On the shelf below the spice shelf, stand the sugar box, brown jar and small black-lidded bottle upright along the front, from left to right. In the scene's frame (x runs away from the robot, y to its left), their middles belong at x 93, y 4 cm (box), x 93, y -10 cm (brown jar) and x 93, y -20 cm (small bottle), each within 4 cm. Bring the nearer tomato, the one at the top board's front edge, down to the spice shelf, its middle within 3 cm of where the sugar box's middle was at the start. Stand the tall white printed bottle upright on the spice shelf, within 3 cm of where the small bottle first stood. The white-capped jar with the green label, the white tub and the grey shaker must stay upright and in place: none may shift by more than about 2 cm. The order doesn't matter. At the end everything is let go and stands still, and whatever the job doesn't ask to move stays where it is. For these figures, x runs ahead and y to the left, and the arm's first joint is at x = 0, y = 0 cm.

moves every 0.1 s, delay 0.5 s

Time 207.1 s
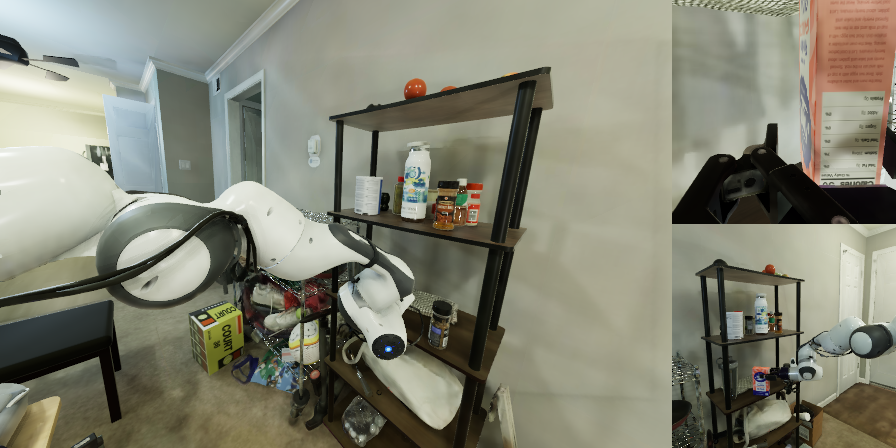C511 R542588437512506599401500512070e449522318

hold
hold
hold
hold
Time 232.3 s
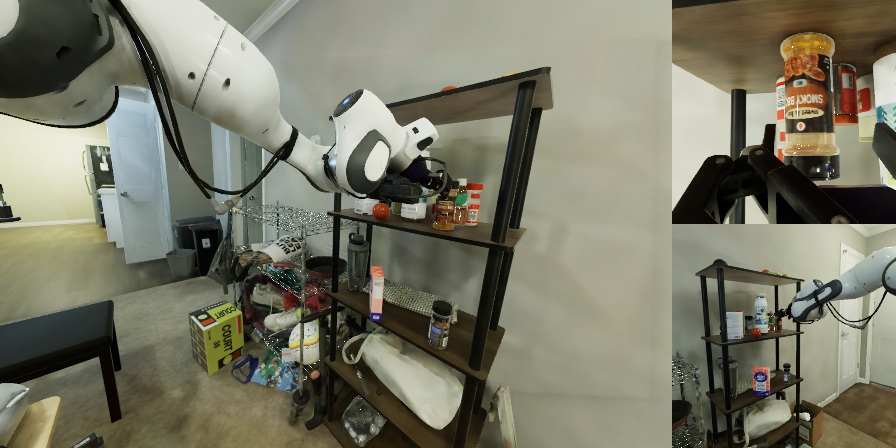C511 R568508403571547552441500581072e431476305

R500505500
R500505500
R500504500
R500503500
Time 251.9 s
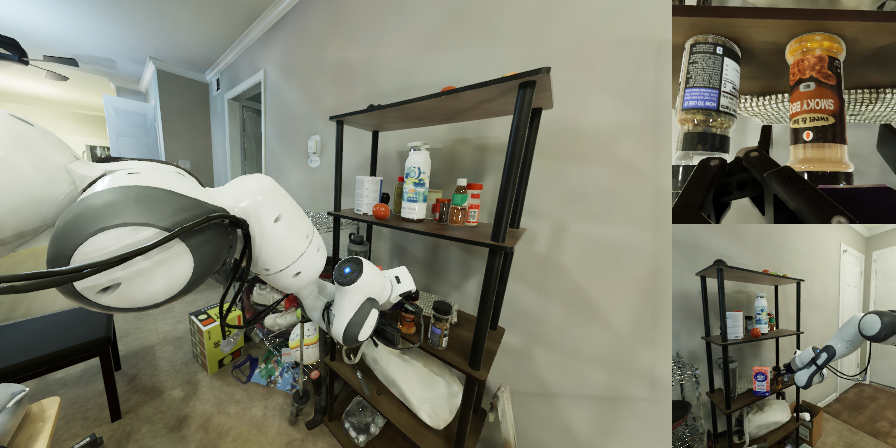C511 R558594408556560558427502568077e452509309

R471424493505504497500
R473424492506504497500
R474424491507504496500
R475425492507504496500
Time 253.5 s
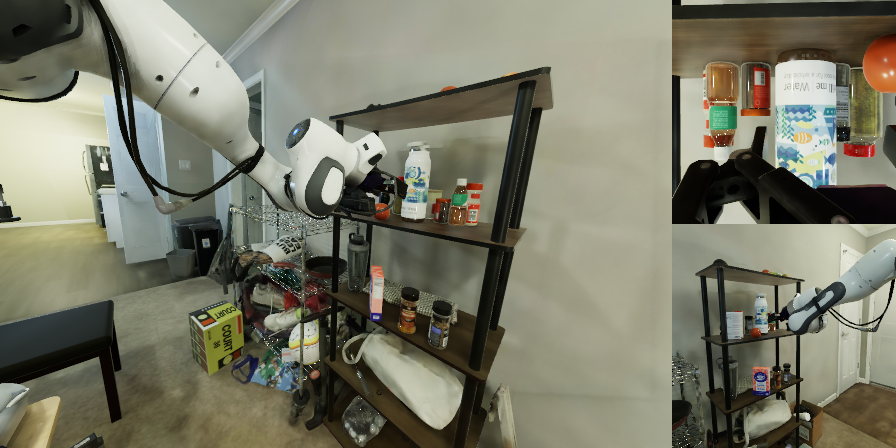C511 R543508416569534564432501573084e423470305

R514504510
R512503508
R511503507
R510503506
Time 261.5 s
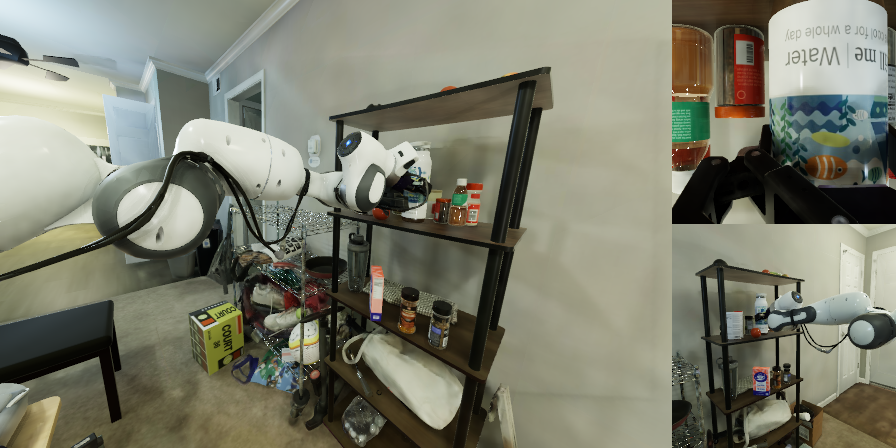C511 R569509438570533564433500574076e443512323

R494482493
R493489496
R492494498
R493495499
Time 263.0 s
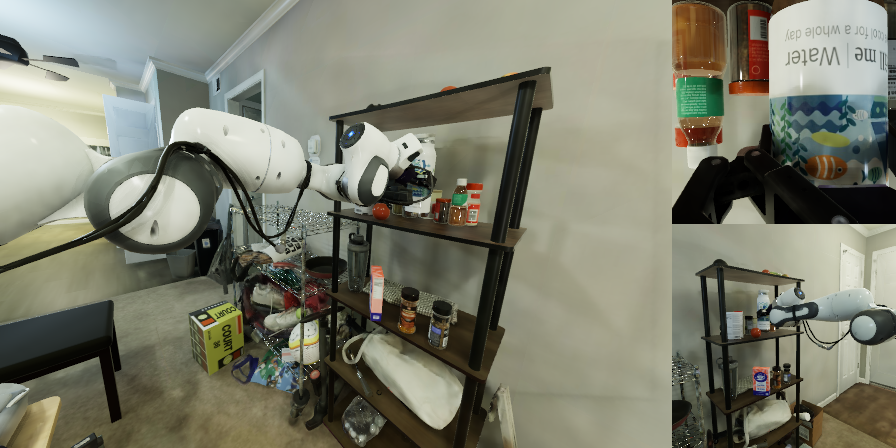C511 R570503436570532564433499574076e443508322

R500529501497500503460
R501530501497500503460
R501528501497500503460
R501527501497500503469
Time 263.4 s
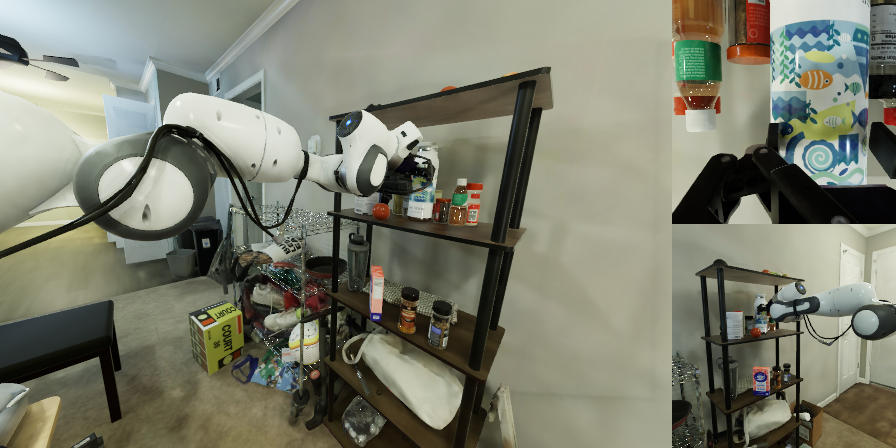C511 R569495435570530565432499574058e442505321

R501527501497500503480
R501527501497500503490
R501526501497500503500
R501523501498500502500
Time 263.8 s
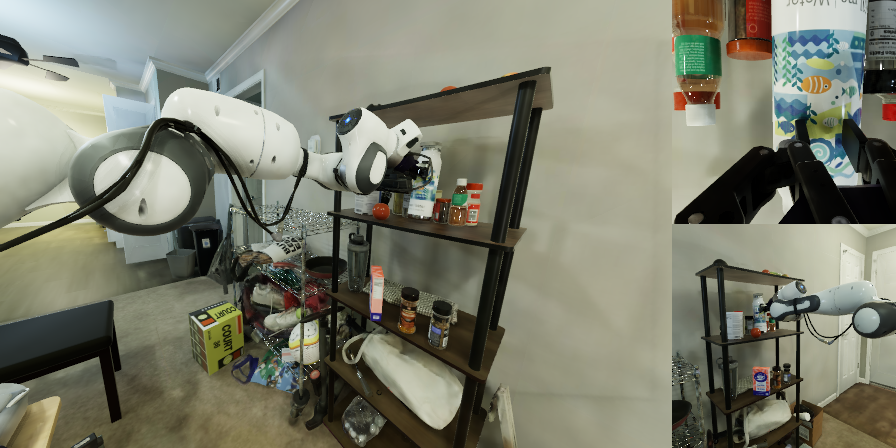C511 R569495435570530565432500574021e441504321

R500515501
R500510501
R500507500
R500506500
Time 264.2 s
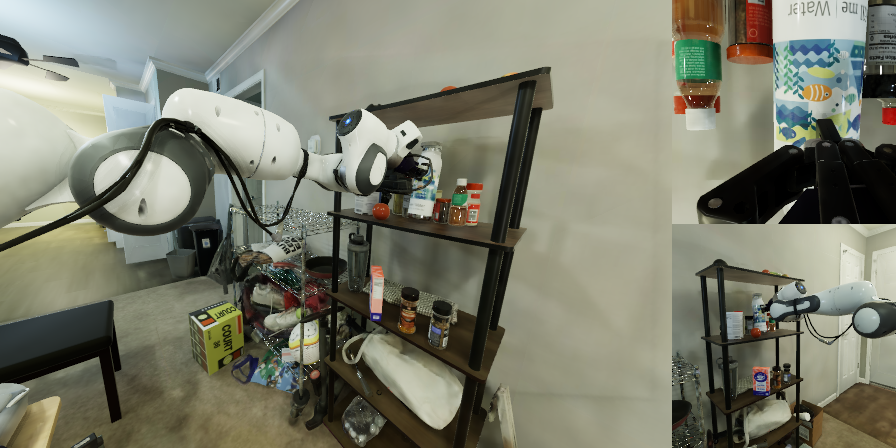C511 R569498435570531564432500574000e441504321

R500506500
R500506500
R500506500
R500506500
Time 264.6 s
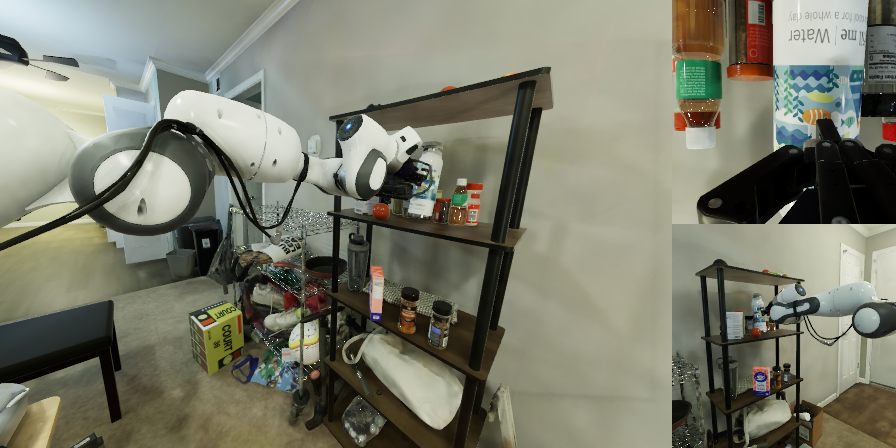C511 R569500435570532564432500574000e441504321

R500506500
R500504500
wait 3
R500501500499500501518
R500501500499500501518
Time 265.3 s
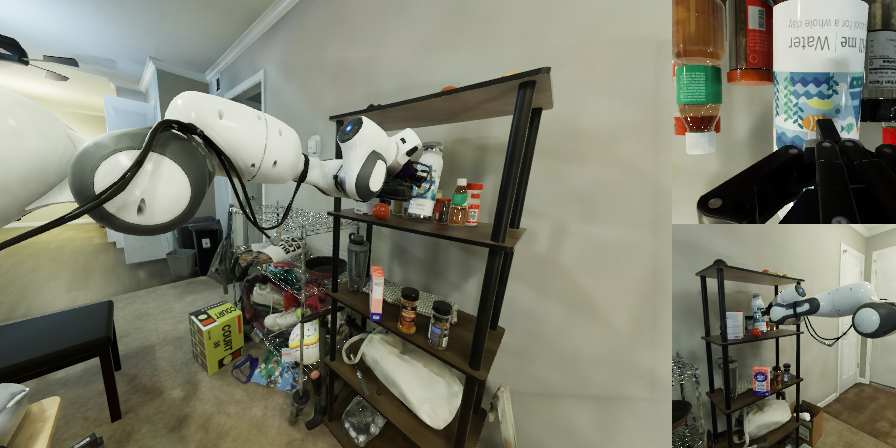C511 R569501435570532564432500574000e441504321

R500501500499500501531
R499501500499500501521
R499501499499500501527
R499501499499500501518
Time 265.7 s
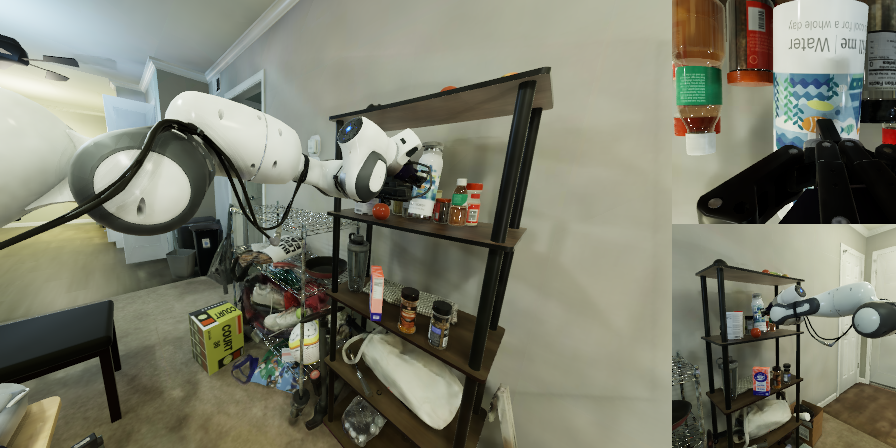C511 R569502435570532564432500574002e441504321

R498500499499500501526
R498500499500500500519
R498500498500500500520
R498499498500500500511
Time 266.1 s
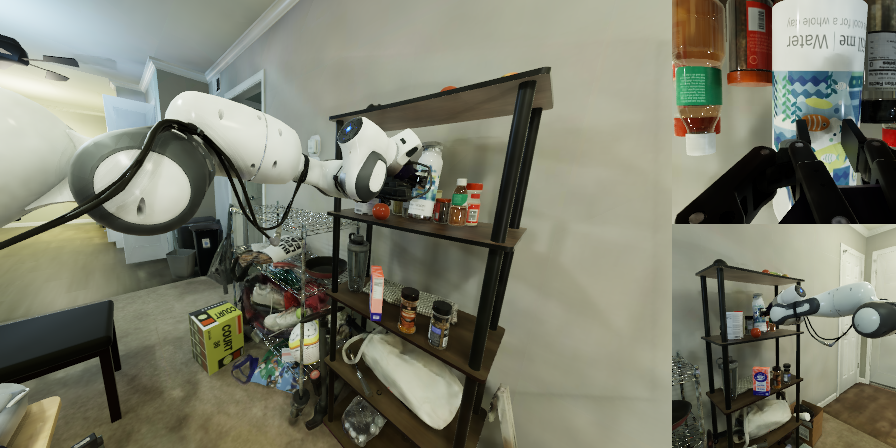C511 R569502435570533564432500574033e441504321

R498498498500500500528
R499498498500500500518
R500505499501500499518
R501513499501500499509
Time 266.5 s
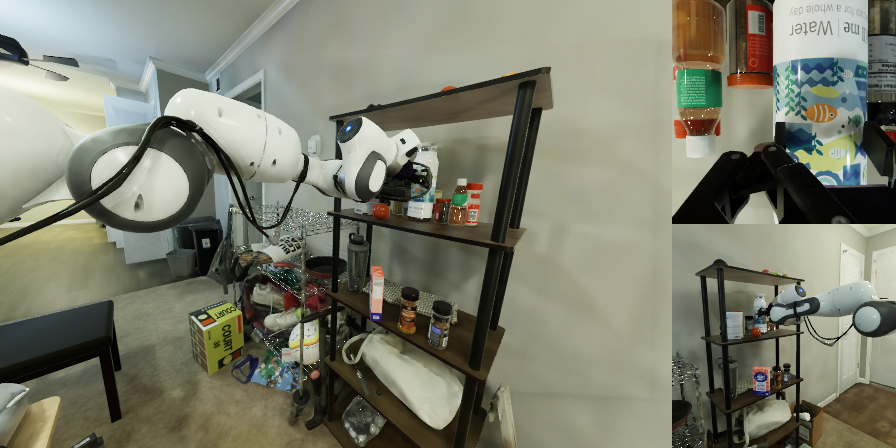C511 R568502435569533564432500574060e441503321

R501521500502500498500
R502525500
R502519500
R503517501502500498500
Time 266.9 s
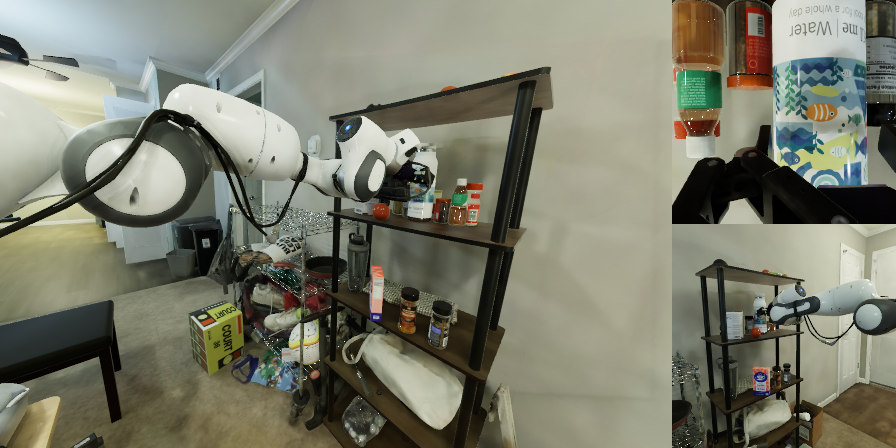C511 R568502435569534564432500574088e441502320

R503515501502501498500
R504514501502501498500
R504513502502501498500
R504511502502500498500
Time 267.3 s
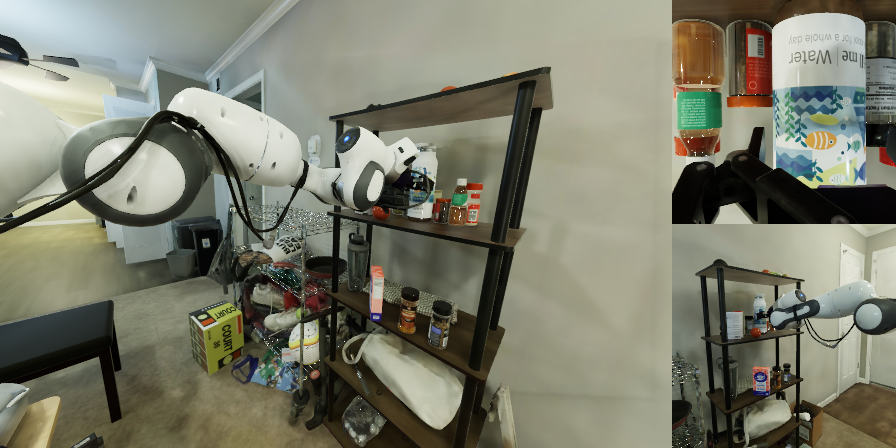C511 R568509435569533564432500574087e441502320

R504510502503500497500
R504510502503500497500
R504510502503500498500
R504509502
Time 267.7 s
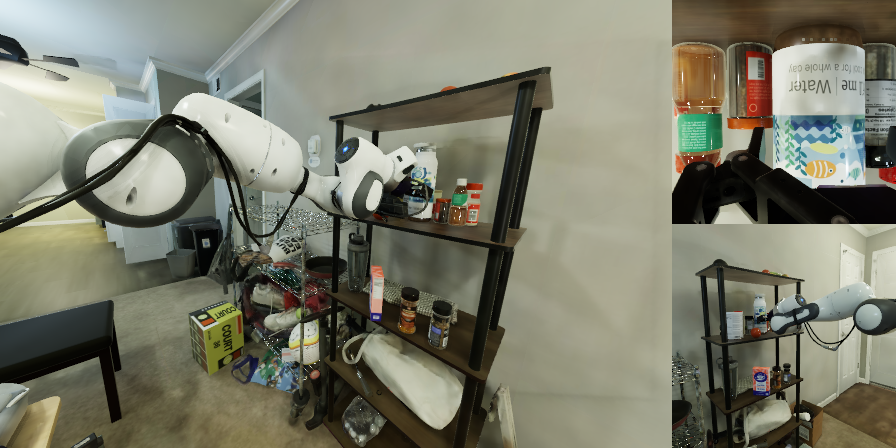C511 R568513435570532564432500574087e441502320

R504506501
R504503501
R504501501
R504500501
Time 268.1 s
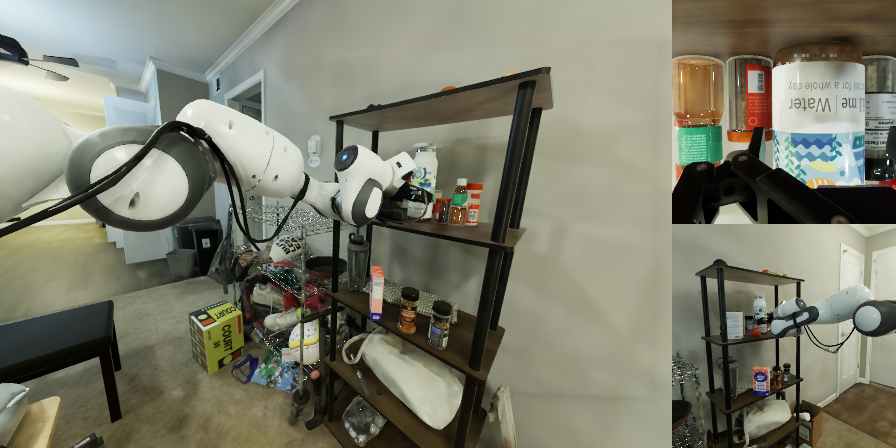C511 R568516435570531564432500574087e441503321

R504500501
R504500501
R504500501
R504500501
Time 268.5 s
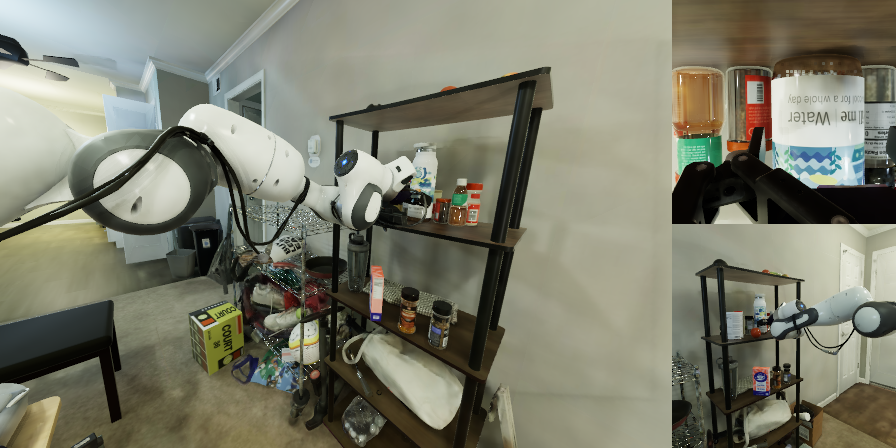C511 R568518435570531565432500574087e441504321

R504500502
R503499502
R502498502
R501497502
R501497502
R501497502
R501497502
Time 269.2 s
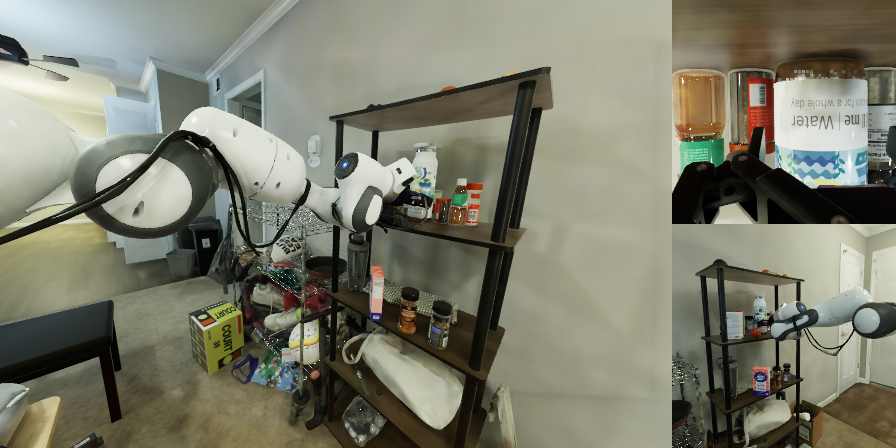C511 R568518435570530565432499574087e442505321

R501497502
R503498504
R505499506
R507501507
R507503508
R507503509
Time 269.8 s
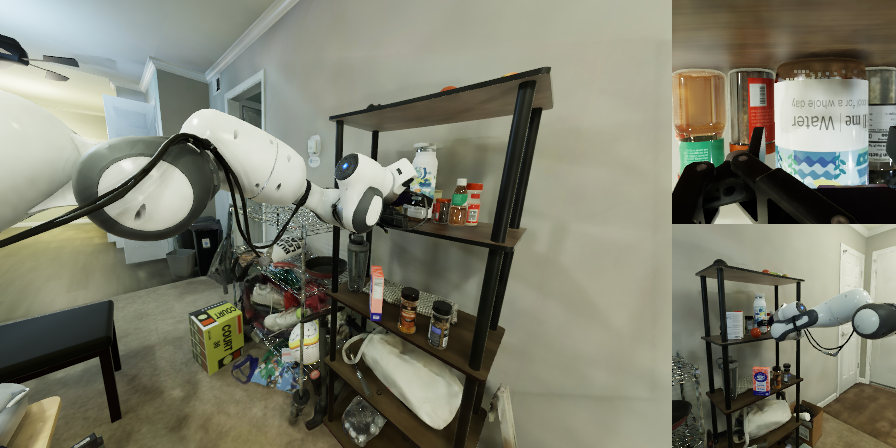C511 R568518435570529565432499574087e442506321

R506503509
R505502509498500500500
R503501509
R502501508
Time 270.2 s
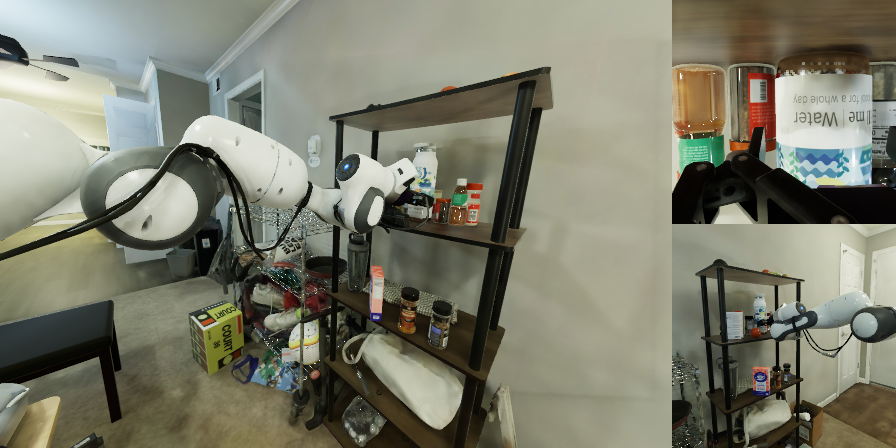C511 R570518436571528565432499574087e443509322

R501500508
R500500507e501528505
R499500506e500519504
R498500506e499510503
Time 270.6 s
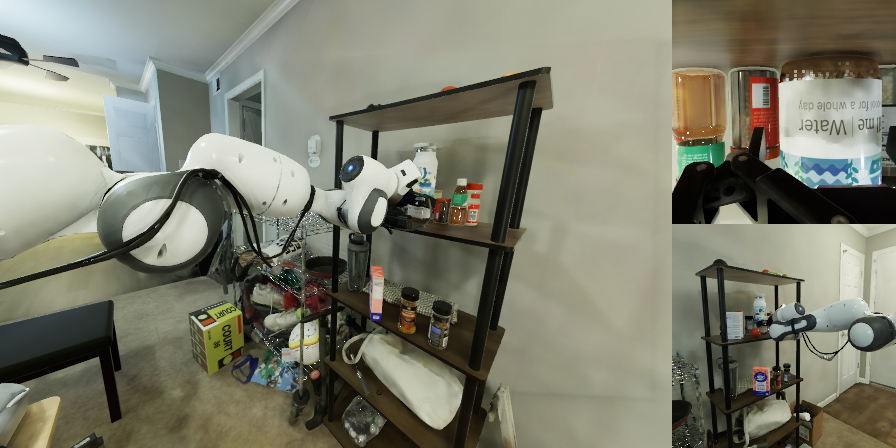C511 R572519437571529565433499574087e444517323

R497501506e499504502
R497498505e499499501
R499497503e499494501
R501497501e499491500
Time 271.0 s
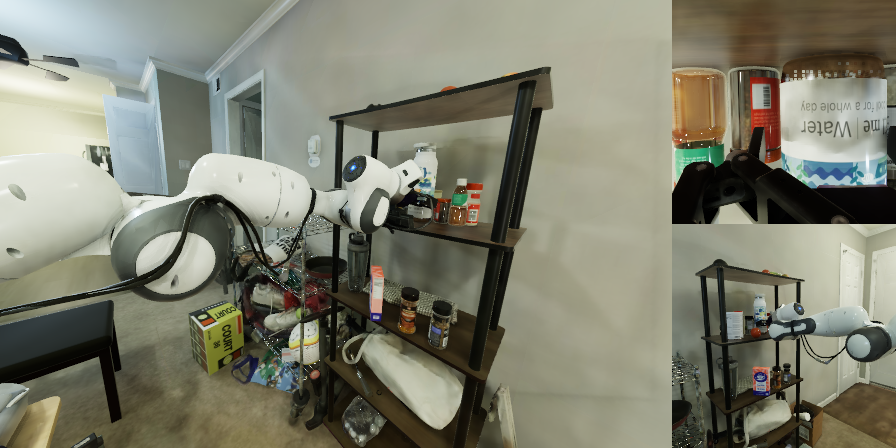C511 R573519437571528565433499574087e445524324

R502499499e500489499
R503500498e500489499
R503501499e500489499
R503501499e500489499
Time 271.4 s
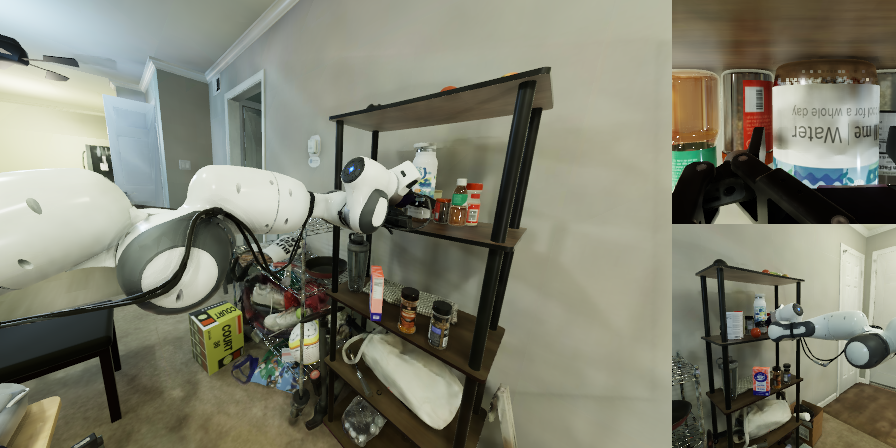C511 R572519439570529565432501573087e445528325

R503501499e500489499
R503501499e500489499
R503501499e500489499
R503501499e500489499
R502501500e500489499
Re499489499
R500501501e499489500
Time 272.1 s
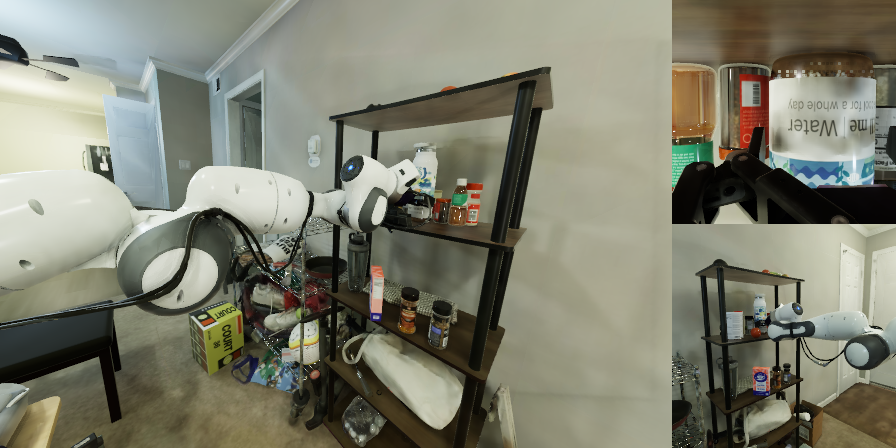C511 R572518439570529565432501573087e445528325

R500501502e499489500
Re499489500
Re499489500
R500499502e499489500
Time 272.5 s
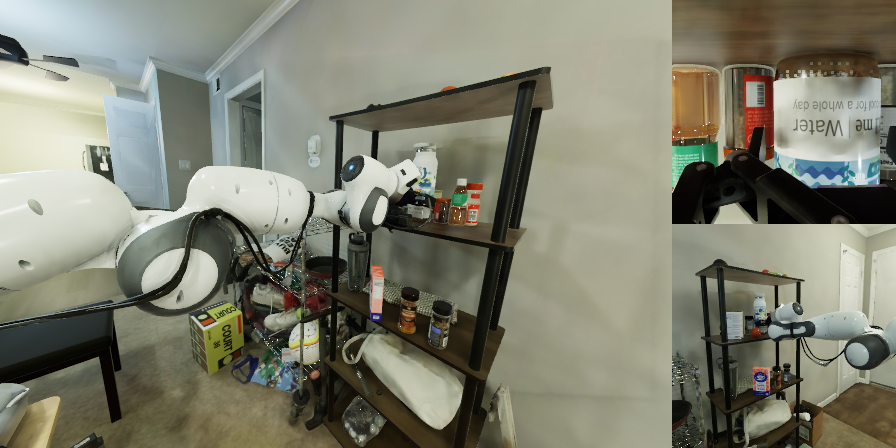C511 R573518438571529564433500574087e445528324

R500498502e499489500
R500498502e499489500
R500498502e499490500
R499498501500500500479
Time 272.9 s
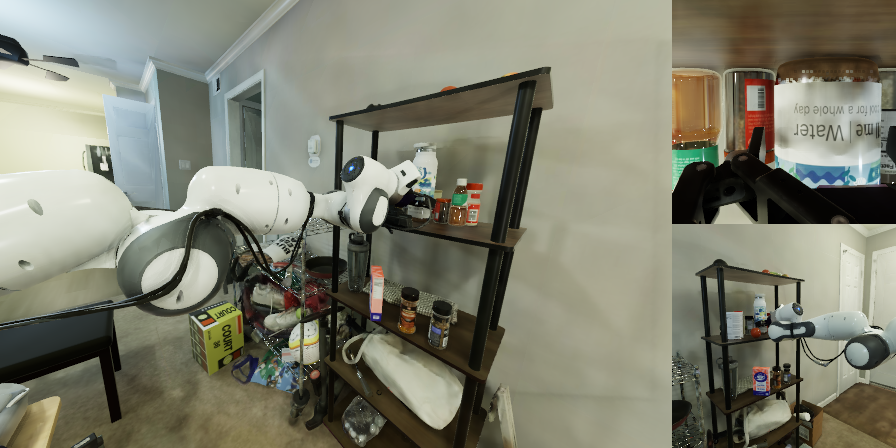C511 R573519438571529564433500574087e445528324

R499498501500500500479
R499498501500500500481
R499499501500500500492
R499499501500500500493
R499499501500500500493
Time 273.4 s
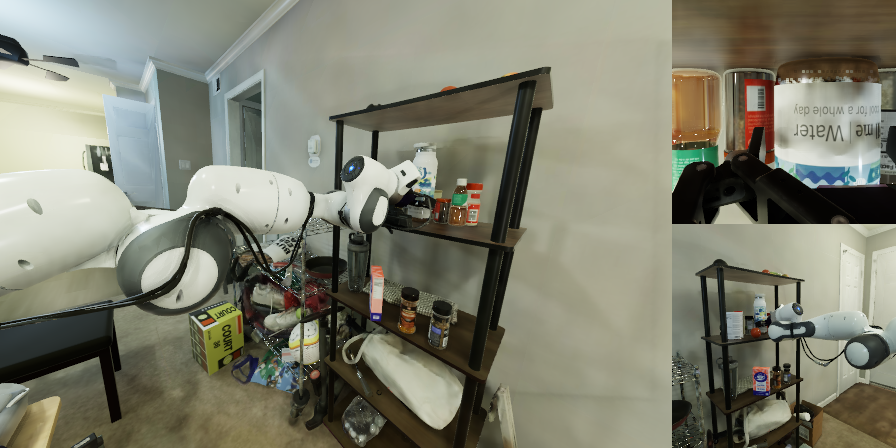C511 R573519438571529564433500574086e445528324

R499499501500500500493
hold
hold
hold
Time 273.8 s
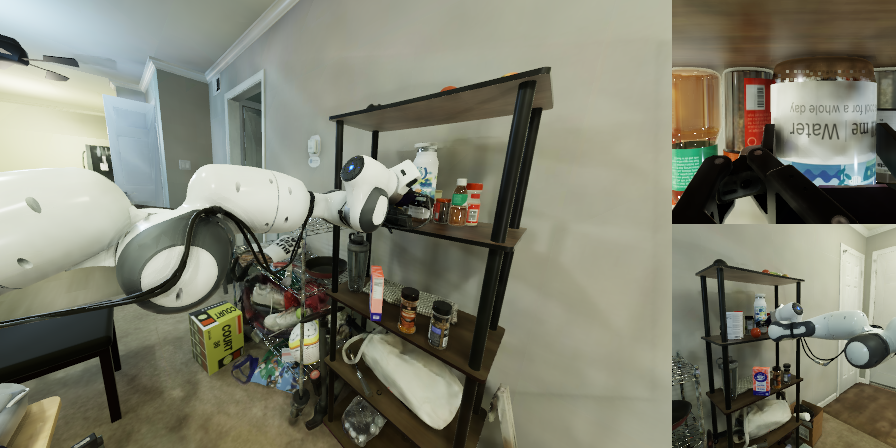C511 R572519438571530564433500574073e445527324

hold
R499499500
hold
R499499498
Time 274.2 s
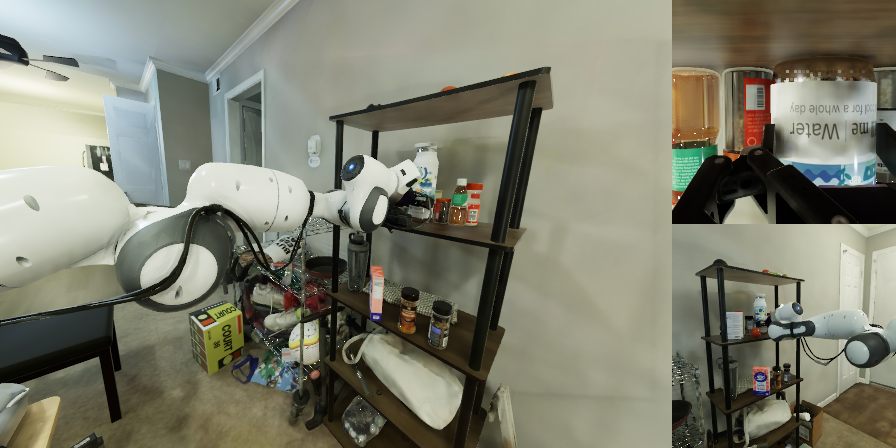C511 R572519438571530564433500574073e445527324

R498498497e497470497
R497498496
R496498494
R496498493
R496498492
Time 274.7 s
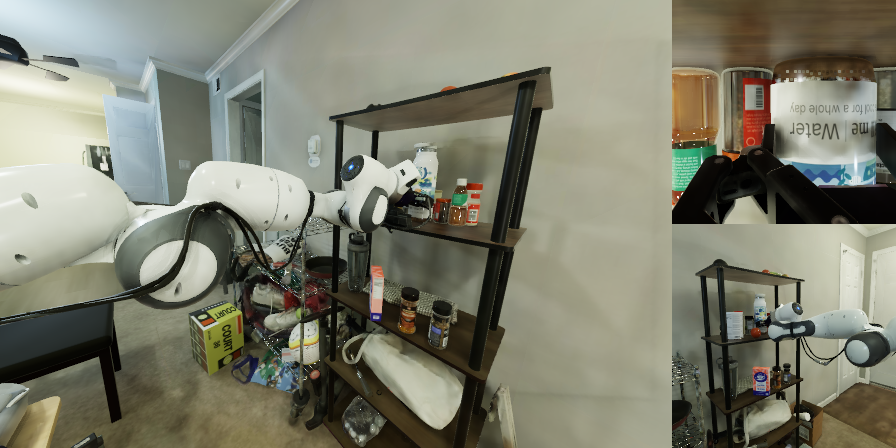C511 R572519439571529564433500574073e445524324

R495498490
R495498489
R495498488
R494498488
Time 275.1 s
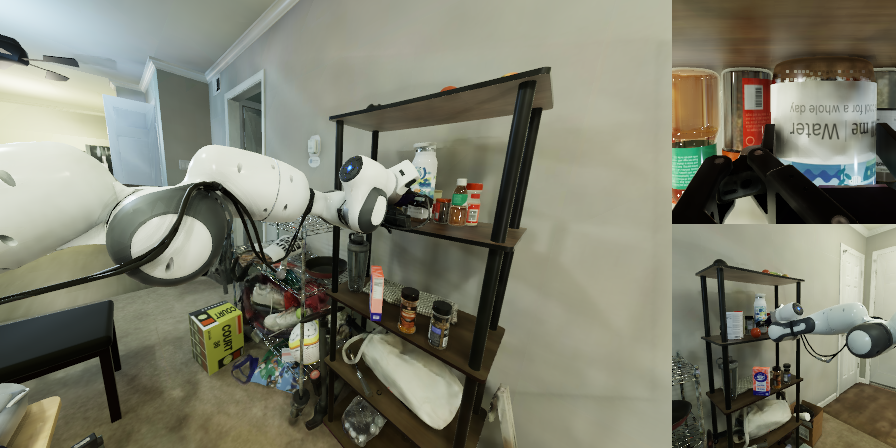C511 R571519438571529564433500574073e444517324

R494498488
R493498489
R493498489
R493498490
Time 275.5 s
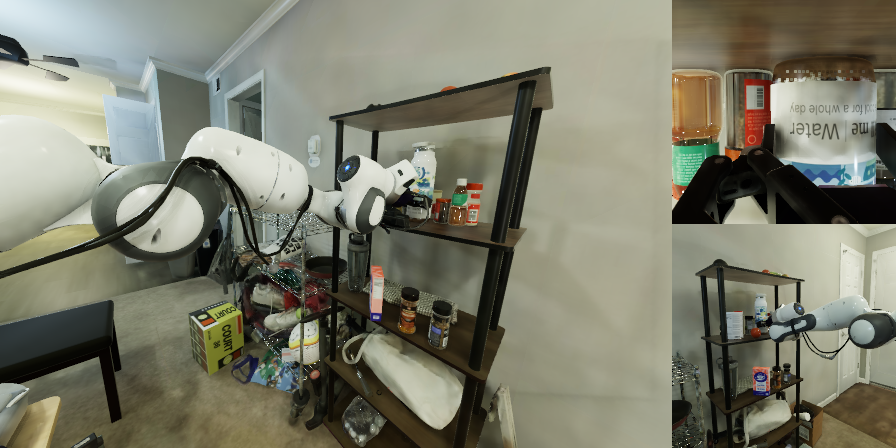C511 R570519436571529564433500574073e443510322

R494498492
R494498493
R495498495
R496498496
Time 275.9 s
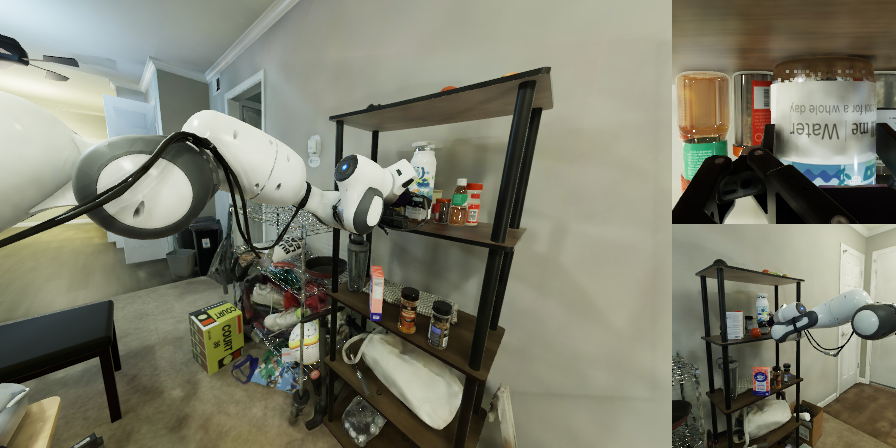C511 R568519433571529564433500574073e441504321

R498498497
R499498498
R499498499
R500498500
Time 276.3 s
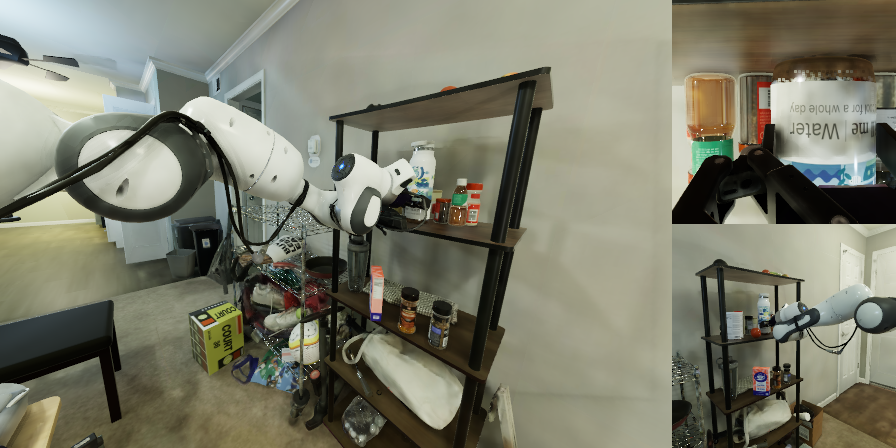C511 R567519431571530564433500575073e440500319

R500498500
R500498501
R500498501
R501498501
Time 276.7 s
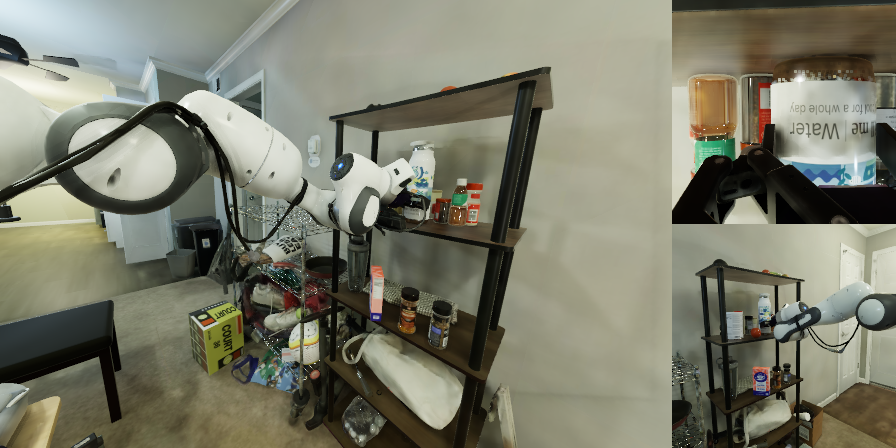C511 R566519431571530564433500575073e440498319

R501498501
R501498501
R501498501
R501498501
R500498501
R500498501
R500498501
R500498501
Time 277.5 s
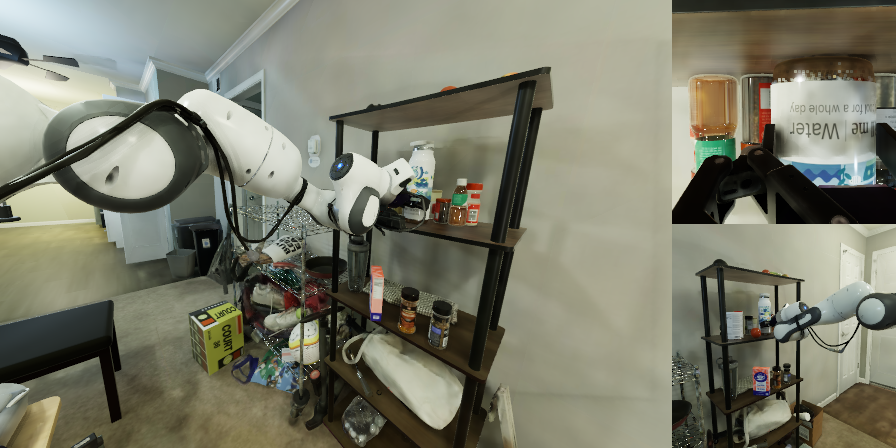C511 R566519430571530564433500575073e440498319

R500498501
R501498501
R501498500
R501498500
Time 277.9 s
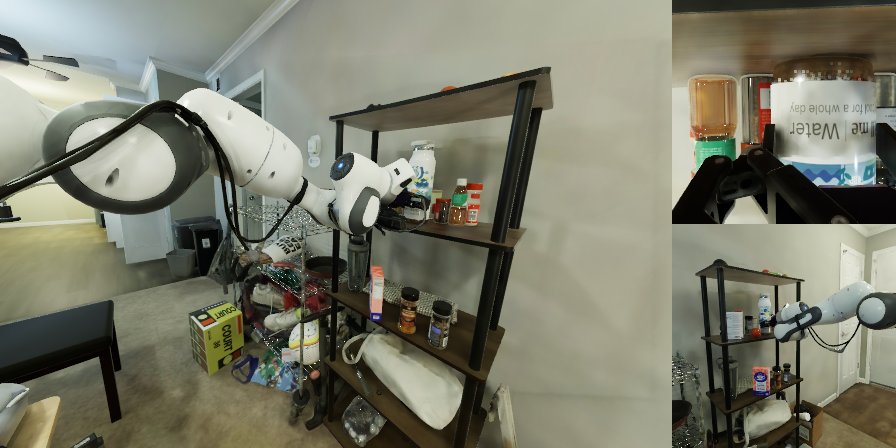C511 R566519430571530564433499574073e440498318

R501498500
R501498500
R501498500501500499515
R501498500501500499515
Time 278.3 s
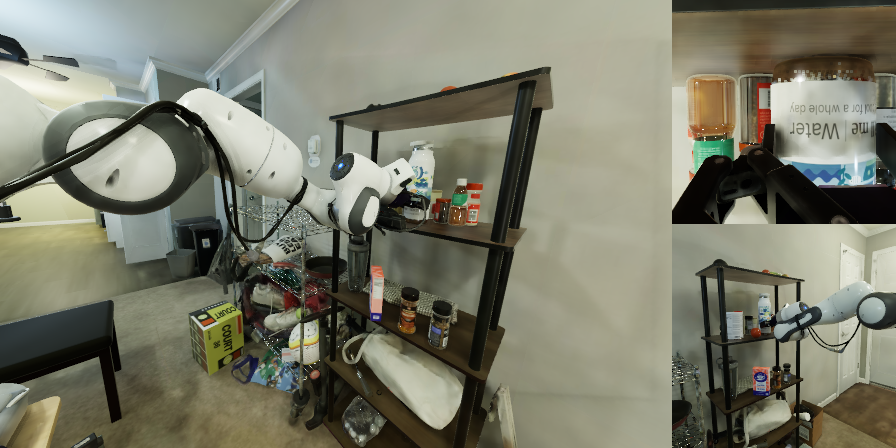C511 R566519431571530564433500574073e440498318

R501498500501500499515
R502501500500500500506
R502503499
R502503500
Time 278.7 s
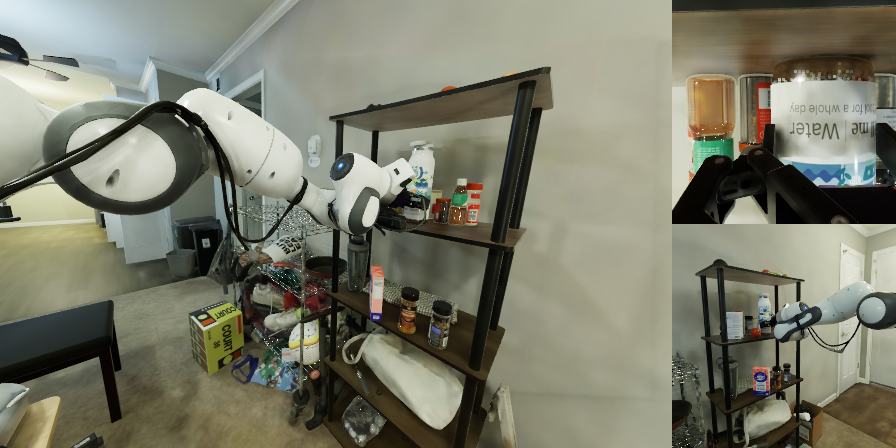C511 R566519431570530564433500574073e440498318

R502503500
R501503500
R501503500
R501503500
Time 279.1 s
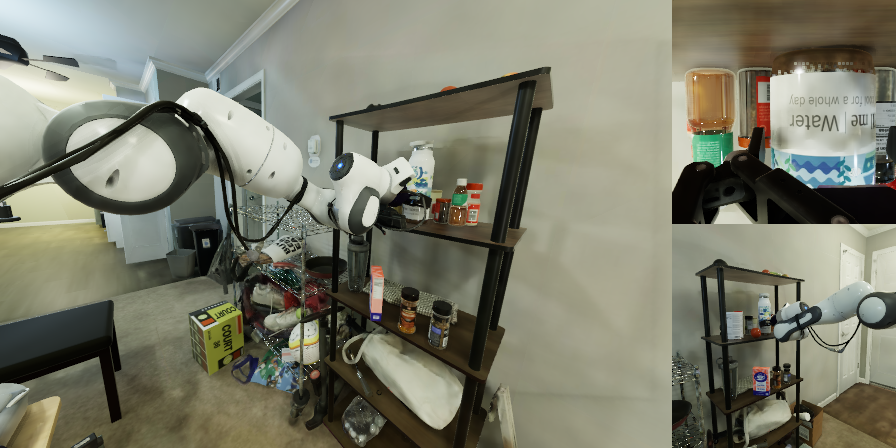C511 R566518431571529565433500574088e440498318

R501503500
R503496502
R506488504
R508480506500500499500
R510476507
R511479509
R512484510
R512491510
R511496511
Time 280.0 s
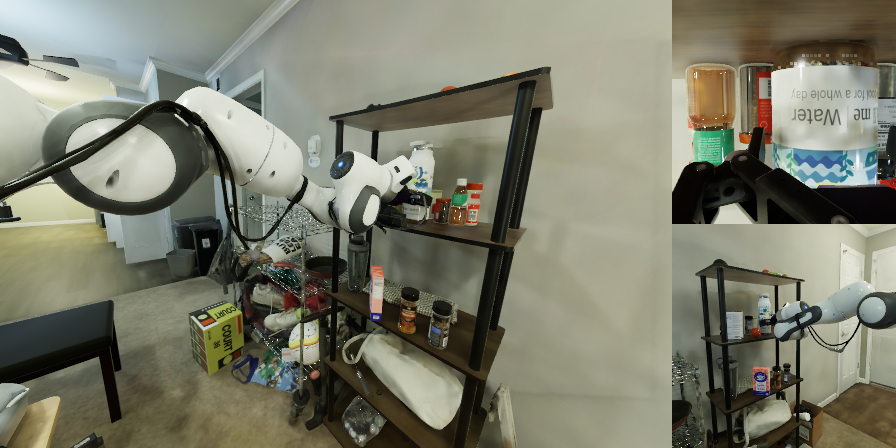C511 R567515431571528565433500574088e440498318

R509501510
R507503509
R505504508
R504505507
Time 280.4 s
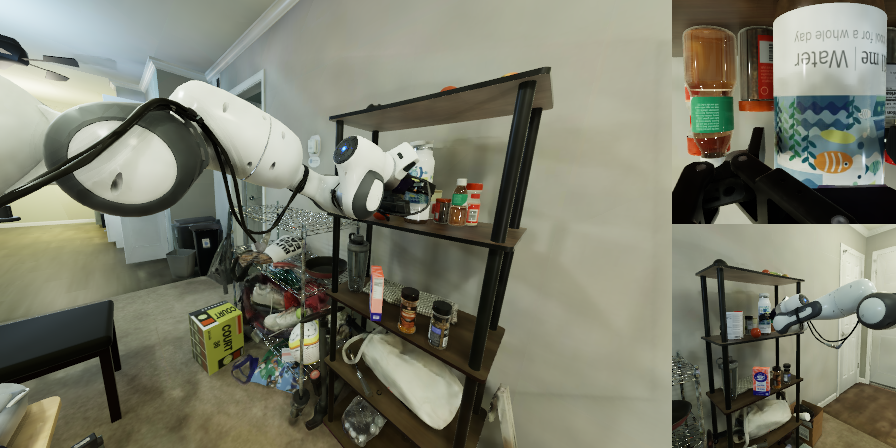C511 R568507432571528565433500574088e441499318

R503504507
R502504507
R502504506
R501504506
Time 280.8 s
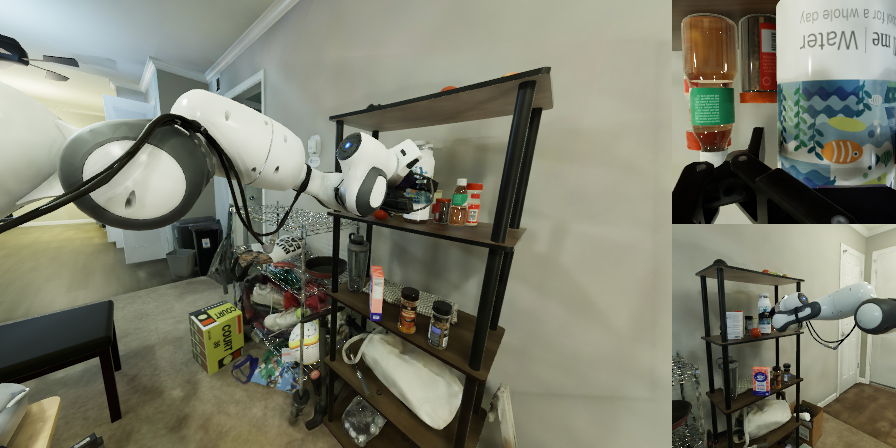C511 R570507432571528565433500574088e442502319

R501504506
R501504506500500500494
R501504506500500500494
R501504506500500500494
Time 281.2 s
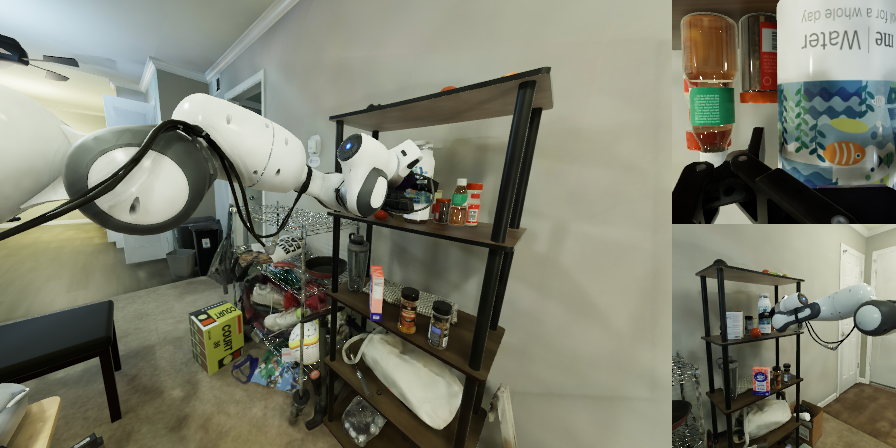C511 R570507433571528565433500574088e442503319

R502505506
R502505506
R502504505
R501503505
R501502504
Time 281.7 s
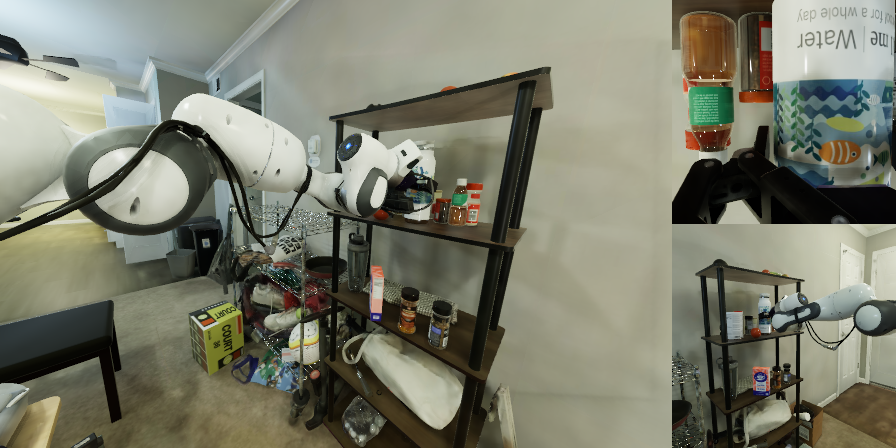C511 R570507433571528565433500574082e442503320

R501501504
R501501504
R501501504500500500460
R501501504500500500460
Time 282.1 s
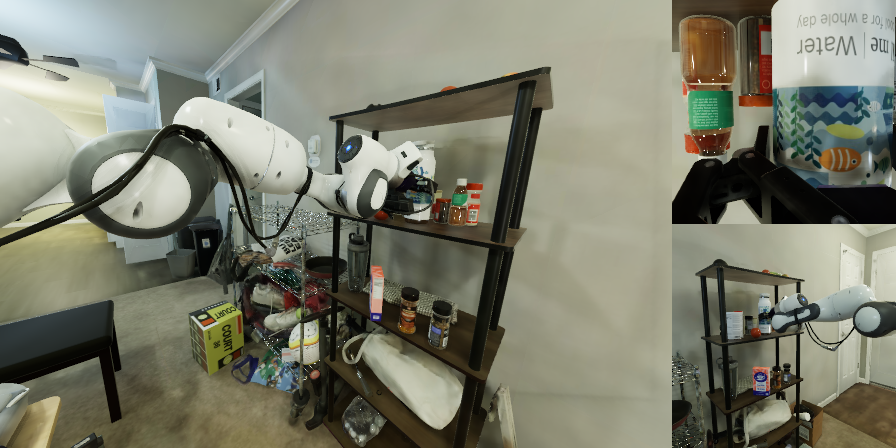C511 R570507433571528565433500574081e442504320

R501501504500500500460
R501502504500500500460
R501502504500500500460
R500502504500500500460
R500502503
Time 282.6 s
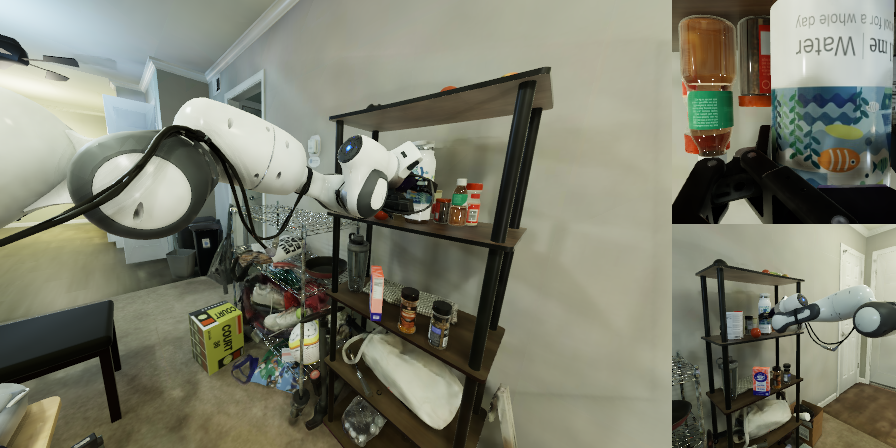C511 R570507433571528565433500574076e442504320

R500502503
R500502502
R499502502
R498494499
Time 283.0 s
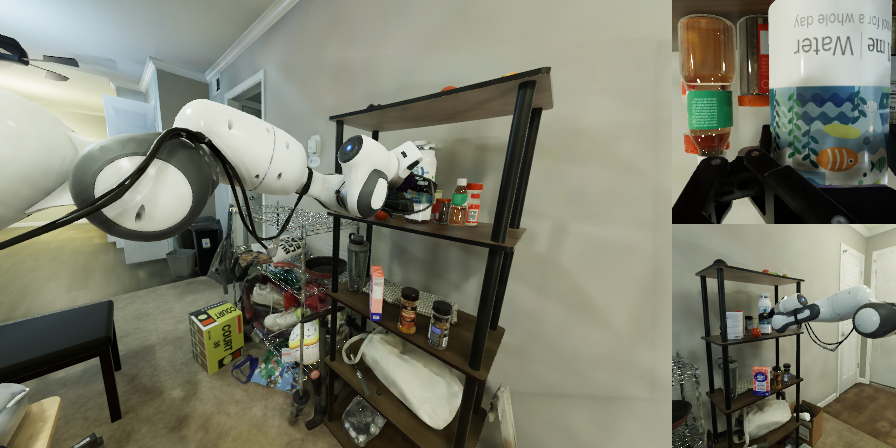C511 R571507434571528565433500574076e443505320

R497486496
R496479491
R495472486
R495473486
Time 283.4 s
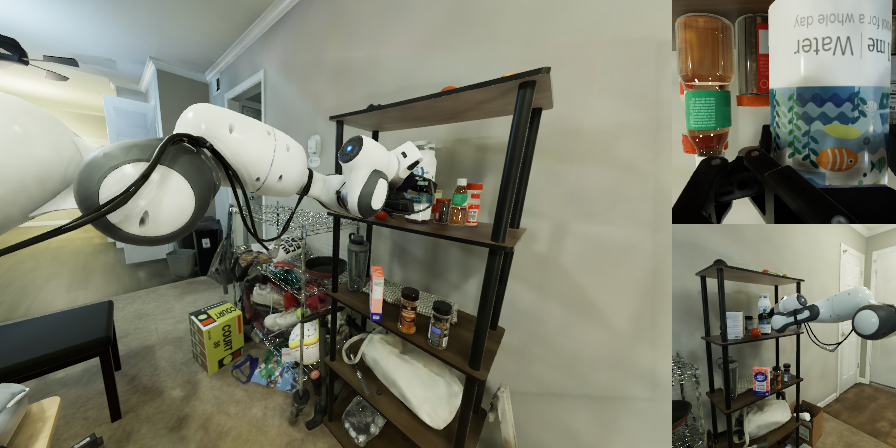C511 R571507434571527565432500574076e443506320

R494478487
R493485491
R493490494
R493492495
R493492495
